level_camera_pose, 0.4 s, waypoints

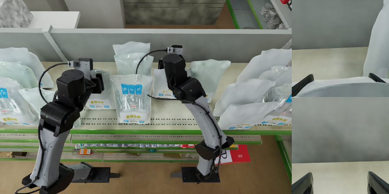R 110 553 469, 0 39 92, 100 1 0, 62. L -206 512 366, 5 40 91, 100 -2 -5, 61. Camera 988, 1 89 45, 100 -1 0
R528638367500539592600501500062 L448628342505540591600498495061

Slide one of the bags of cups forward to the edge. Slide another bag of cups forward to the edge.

R527645367501546589600500500062 L448635340503549587600501496061
